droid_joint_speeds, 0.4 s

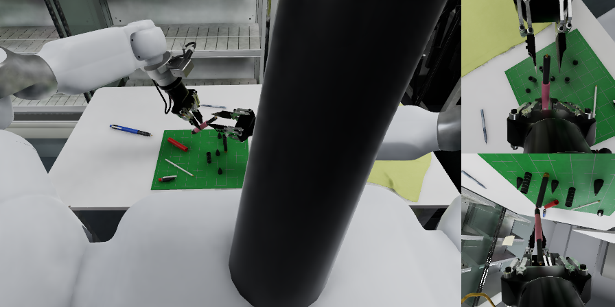R joints 21 47 -83 95 -119 -24 1, 558 81 152, 43 89 -12, -88 39 -27, 35. L joints -38 -54 78 -71 -26 -1 66, 597 123 99, 7 -34 -94, -86 45 -23, 14. Camera -102 29 688, 70 1 -71, -2 -100 -3

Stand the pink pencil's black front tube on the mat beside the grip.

[0.00, -0.02, 0.01, 0.01, 0.00, 0.01, -0.01, 0.79, 0.00, 0.00, 0.00, 0.00, 0.00, 0.00, 0.00, 1.00]
